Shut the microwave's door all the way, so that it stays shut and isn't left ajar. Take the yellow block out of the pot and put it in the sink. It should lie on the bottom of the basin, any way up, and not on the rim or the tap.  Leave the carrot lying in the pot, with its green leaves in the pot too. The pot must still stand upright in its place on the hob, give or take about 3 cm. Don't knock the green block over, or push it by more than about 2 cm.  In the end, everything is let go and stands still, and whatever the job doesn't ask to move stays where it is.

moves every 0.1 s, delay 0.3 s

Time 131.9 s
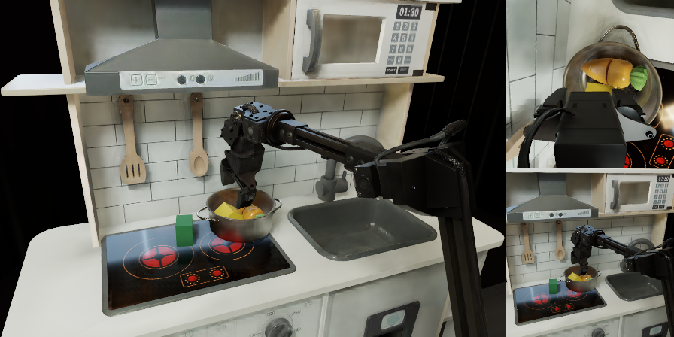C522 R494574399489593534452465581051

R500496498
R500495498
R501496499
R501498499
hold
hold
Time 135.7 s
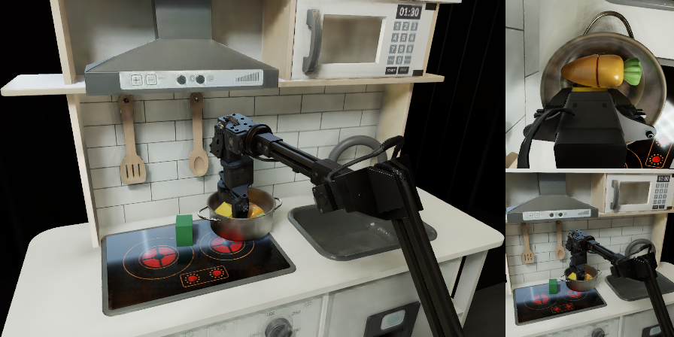C522 R493583398502599513452490587041

R515453487510501507490
R523456485505500503490
R543472484499500499490
R562487484494500496490
R575495489492503494490
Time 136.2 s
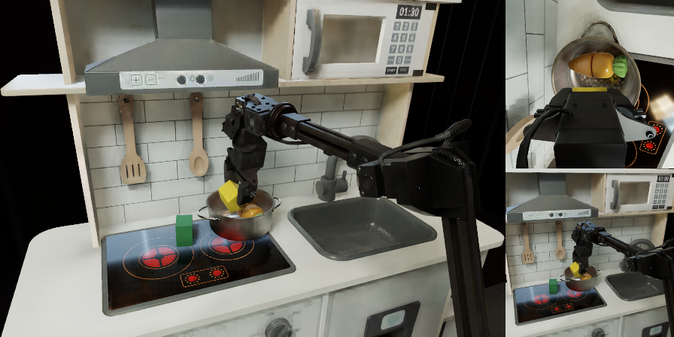C522 R496570395490595528454471584041

R576497492492504494490
R572503503491503494490
R570508515491504494490
R560524523491504494490
R550538526492504494490
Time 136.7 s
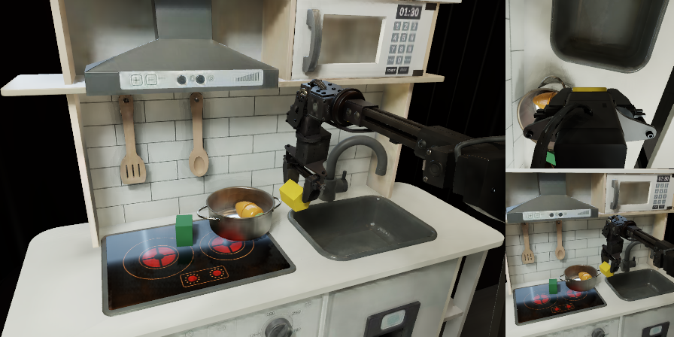C522 R524567389499599517449485585041

R531550519495503497490
R518556512498502499490
R510547503
R507536500
R505524499
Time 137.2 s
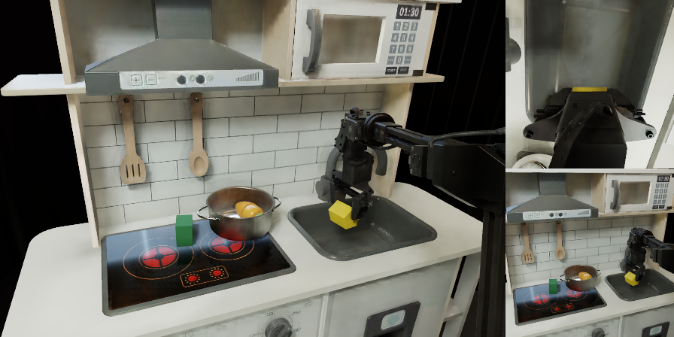C522 R545584399505600506451498587041

R505516499
R505508499
R505502498
R505500499
R505499499
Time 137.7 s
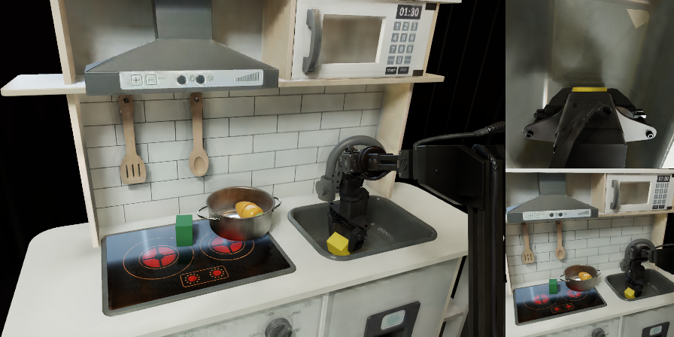C522 R546599400505600504451499587041

R505499499
R505500499
R505500499
R504500499
R503500499
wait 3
